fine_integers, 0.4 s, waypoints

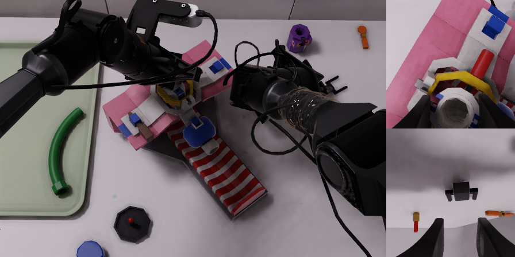R 455 -224 50, 40 -67 -63, 88 47 5, 24. L 401 52 167, 30 -34 -89, -35 -91 23, 34. Camera -28 -8 864, 43 2 -90, 2 -100 -1
45496,-22442,5020,12030,19659,-5140,2378,40054,5206,16738,27623,-4465,5185,3373

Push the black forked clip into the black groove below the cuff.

45360,-22149,3841,11051,20347,-5413,2456,40055,5205,16739,27619,-4464,5198,2344
